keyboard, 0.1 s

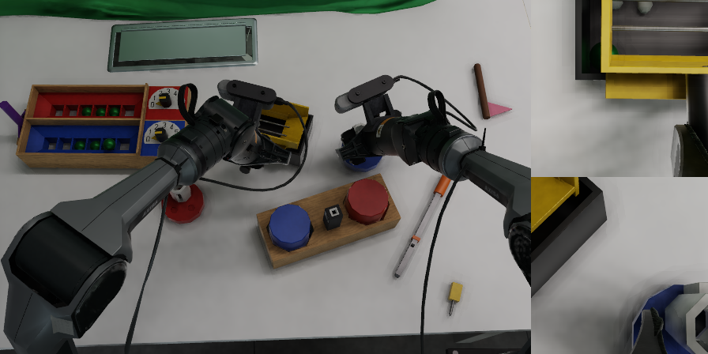R 141 808 418, -20 87 45, 91 -1 42, 56. L -51 778 377, 10 95 29, 95 -1 -30, 17. Camera 858, -3 92 39, 100 4 0

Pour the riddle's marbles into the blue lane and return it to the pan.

L> r1 w1 x15
